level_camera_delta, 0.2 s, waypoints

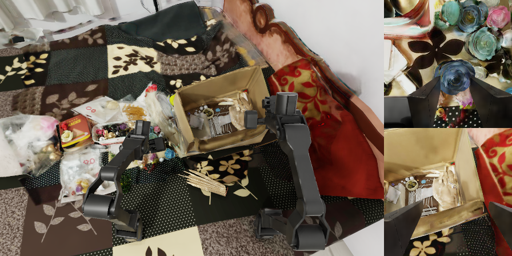R 265 687 487, 0 66 75, 100 -1 1, 86. L -223 911 464, -12 89 44, 97 1 24, 32. Camera 975, -1 85 53, 100 1 0

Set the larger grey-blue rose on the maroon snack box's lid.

R500500500500500500500 L496451506500490500489
